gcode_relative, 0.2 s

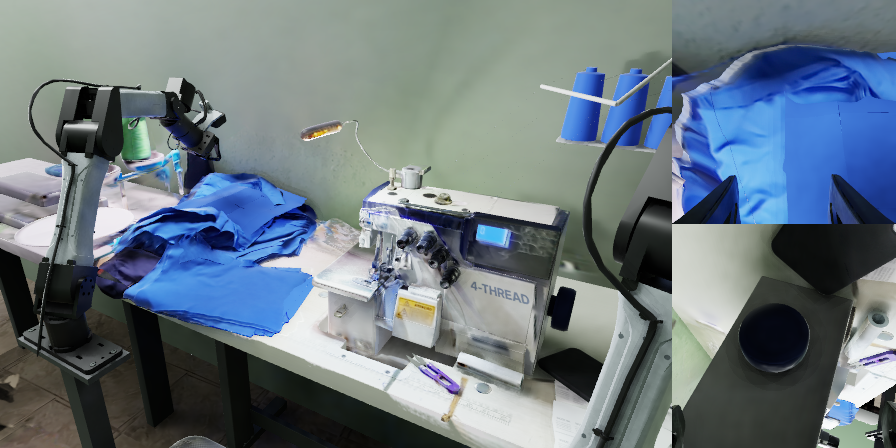R 364 -429 190, 30 57 -76, -93 0 -36, 97. L 557 584 206, 74 13 -66, 0 -98 -20, 45. Camera -352 -362 531, 79 47 -39, 52 -86 0

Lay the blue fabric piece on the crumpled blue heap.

T1 G91 G1 X0.0 Y0.0 Z0.0 A0.0 B0.0 C0.0 S98.2
T2 G91 G1 X-12.1 Y-4.7 Z13.9 A0.1 B-0.4 C0.0 S44.6
